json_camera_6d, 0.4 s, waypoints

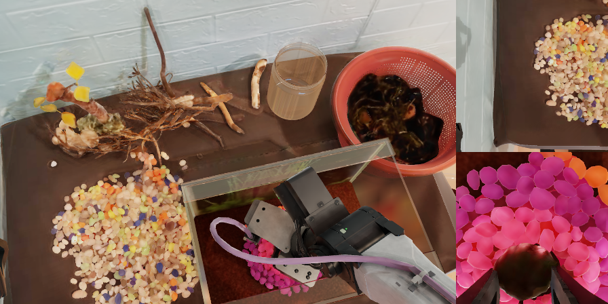R 98 162 687, -21 27 94, 45 -82 34, 31. L -298 118 447, -11 -6 99, 97 -21 9, 90. Camera 754, 0 -38 -92
{"right": {"position": [0.098, 0.162, 0.687], "rotation": [-0.866, -0.498, -0.052, 0.454, -0.825, 0.337], "gripper": 0.031}, "left": {"position": [-0.298, 0.118, 0.447], "rotation": [-0.204, -0.976, -0.080, 0.973, -0.211, 0.093], "gripper": 0.090}}

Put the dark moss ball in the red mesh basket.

{"right": {"position": [0.100, 0.165, 0.694], "rotation": [-0.868, -0.495, -0.041, 0.454, -0.823, 0.342], "gripper": 0.022}, "left": {"position": [-0.298, 0.118, 0.447], "rotation": [-0.204, -0.976, -0.080, 0.973, -0.211, 0.093], "gripper": 0.090}}
